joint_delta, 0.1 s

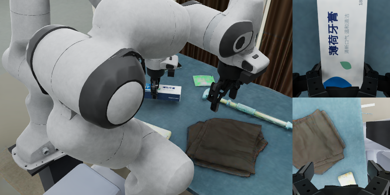R joints -1 -39 -1 -153 0 112 46, 326 -258 299, -4 2 -100, -100 5 4, 85. L joints 5 12 -18 -146 25 159 -27, 451 130 62, 9 7 -99, -81 -57 -11, 55. Camera -364 -608 922, 55 54 -63, 70 -72 0

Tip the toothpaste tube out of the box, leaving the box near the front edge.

L498489510550466398455499
